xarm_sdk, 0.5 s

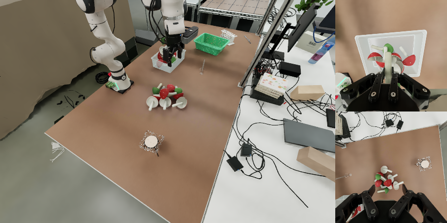R 566 -574 456, 5 2 -100, -15 -99 -3, 88. L 203 9 206, -16 7 -98, -12 -99 -5, 23. Camera 851 -1144 874, -31 51 -80, 87 48 -2
right.set_servo_cartesian([566.4, -574.2, 456.4, -178.5, -2.8, -8.6])
right.set_gripper_position(850)
left.set_servo_cartesian([202.9, 9.2, 205.5, -176.9, 9.6, -6.5])
left.set_gripper_position(224)

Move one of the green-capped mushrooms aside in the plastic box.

left.set_servo_cartesian([222.4, -31.9, 177.4, -176.3, 9.5, -34.1])
left.set_gripper_position(0)
